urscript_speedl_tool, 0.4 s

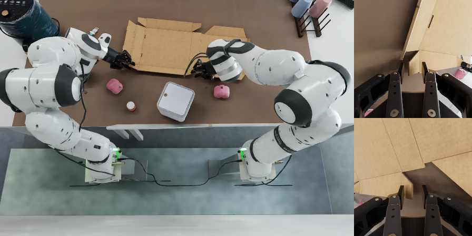R 95 1100 563, -63 76 13, 66 62 -42, 32. L -252 1095 608, 66 75 -2, 73 -63 25, 36. Camera 1131, 0 96 27, 100 0 0

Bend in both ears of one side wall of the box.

speedl(in_tool([0.000, -0.015, -0.004, 0.08, 0.01, 0.04]), a=5) # right
rq_move(254) # right
speedl(in_tool([0.001, 0.013, -0.004, -0.08, 0.00, -0.05]), a=5) # left
rq_move(255) # left
